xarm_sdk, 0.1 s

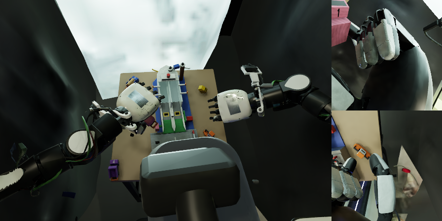R 367 -182 125, -25 0 -97, 5 -100 -1, 27, tips 43 100 66, 46 47 72, 22 75 5, 35 74 -9, 46 75 -28. L 329 81 196, -12 -53 -84, 76 -60 27, 26, tips 39 -99 72, 39 -47 74, 22 -73 14, 35 -74 -2, 50 -73 -16. Camera 22 43 765, 51 -3 -86, -4 -100 1
right.set_servo_cartesian([366.7, -182.5, 125.2, -179.5, 14.5, 2.8])
right.set_gripper_position(242)
right.move_thumb(43.4, 99.5, 65.7)
right.move_index(45.6, 46.9, 71.5)
right.move_middle(21.7, 74.5, 5.1)
right.move_ring(34.9, 74.4, -8.9)
right.move_little(46.2, 74.7, -28.1)
left.set_servo_cartesian([328.8, 81.0, 196.2, 161.9, 28.1, 43.0])
left.set_gripper_position(231)
left.move_thumb(39.3, -99.1, 71.8)
left.move_index(39.0, -47.4, 73.6)
left.move_middle(21.9, -73.2, 13.7)
left.move_ring(35.5, -73.9, -1.9)
left.move_little(50.5, -73.2, -16.0)

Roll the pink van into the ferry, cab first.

right.set_servo_cartesian([366.7, -182.5, 125.1, -179.5, 14.5, 2.8])
right.set_gripper_position(284)
right.move_thumb(43.4, 98.7, 65.5)
right.move_index(45.6, 47.0, 71.5)
left.set_servo_cartesian([327.3, 65.1, 191.5, 163.0, 27.9, 34.0])
left.set_gripper_position(0)
